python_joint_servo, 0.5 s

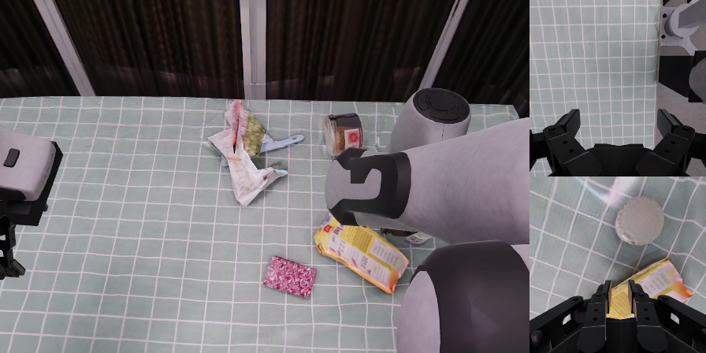R joints 0 11 -2 -141 1 151 17, 479 -269 76, -1 1 -100, -91 -42 1, 20. L joints 0 -40 -1 -154 0 111 44, 318 245 290, -5 1 -100, -100 0 5, 85. Camera 84 -80 887, 50 3 -86, 7 -100 0
right.servo_j([-0.006, 0.193, -0.033, -2.459, 0.018, 2.640, 0.297])
right.gripper.move(0.020)
left.servo_j([-0.007, -0.700, -0.009, -2.696, 0.000, 1.943, 0.770])
left.gripper.move(0.085)

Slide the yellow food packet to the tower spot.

right.servo_j([-0.001, 0.070, -0.121, -2.628, 0.018, 2.694, 0.664])
